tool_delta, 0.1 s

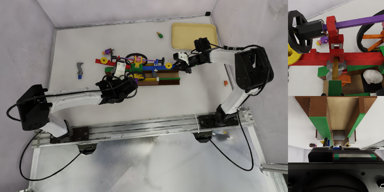R 156 796 475, -85 53 -2, 2 0 -100, 14. L -150 723 401, -16 46 87, 94 35 -2, 13. Camera 885, -1 93 36, 100 2 0

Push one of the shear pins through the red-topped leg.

R500500500500500500486 L503502505500500500487
